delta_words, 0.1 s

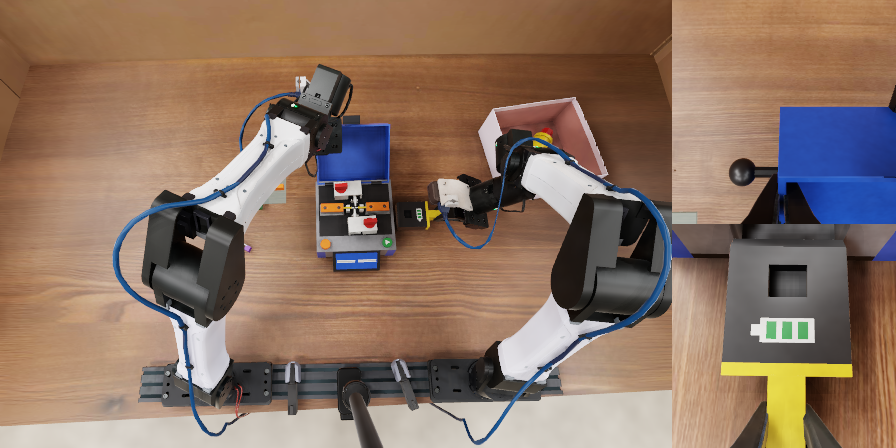R 223 754 265, -58 82 -1, -3 -1 100, 16. L -38 683 404, -1 88 47, 100 0 3, 3. Camera 787, 0 95 31, 100 0 0

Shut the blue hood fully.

R close 15 L right 8 up 30 near 19 tipaway 13 cw 1 close 3
